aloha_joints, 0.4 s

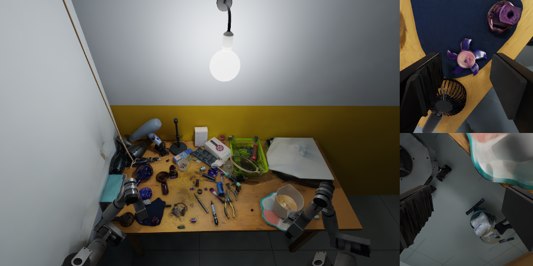R joints 130 -46 -70 -112 81 148 10, 281 -448 115, 0 1 -100, 66 -75 0, 72. L joints 35 85 -75 -105 -51 139 -11, 364 299 66, -1 0 -100, -86 -50 0, 48. Camera -89 16 1133, 70 -1 -71, 1 -100 2
[0.604, 1.481, -1.310, -1.833, -0.889, 2.426, -0.186, 0.67, 2.270, -0.811, -1.225, -1.950, 1.420, 2.582, 0.175, 1.00]

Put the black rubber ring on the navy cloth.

[0.582, 1.487, -1.298, -1.814, -0.895, 2.427, -0.200, 0.64, 2.270, -0.811, -1.225, -1.950, 1.420, 2.582, 0.175, 1.00]
